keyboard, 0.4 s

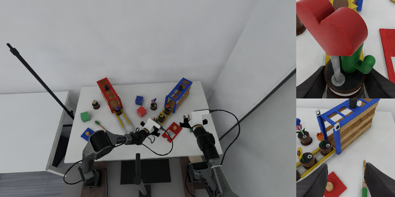R 217 805 412, -10 56 82, 99 0 12, 45. L 29 986 446, 50 58 64, 79 -1 -61, 45. Camera 1032, -2 83 56, 100 2 0

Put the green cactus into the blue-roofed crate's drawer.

R> x1 L> x3
